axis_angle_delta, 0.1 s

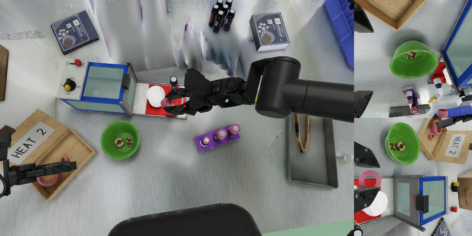R 411 14 192, 13 75 -65, 99 -17 0, 35. L 228 335 140, 18 -79 -59, -11 -61 78, 95. Camera 176 -2 830, 27 -1 -96, -5 -100 0

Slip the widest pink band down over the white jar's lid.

right position: 3.3 -1.3 -0.2; rotation: -0.99 0.11 0.06 7.5; gripper: 2.5
left position: -0.7 2.9 -1.1; rotation: 0.98 -0.22 0.01 9.1; gripper: 9.5
